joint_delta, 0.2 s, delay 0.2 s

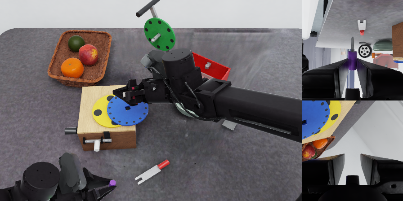R joints 40 95 66 3 -26 27, 317 71 225, 30 87 -38, -64 49 60, 28. L joints -55 28 5 -4 6 4, 124 90 107, 39 -80 -46, 90 44 -1, 14. Camera -138 0 753, 63 -1 -78, 0 -100 1

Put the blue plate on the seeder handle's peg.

R514440247891626880499 L500500500500500500486
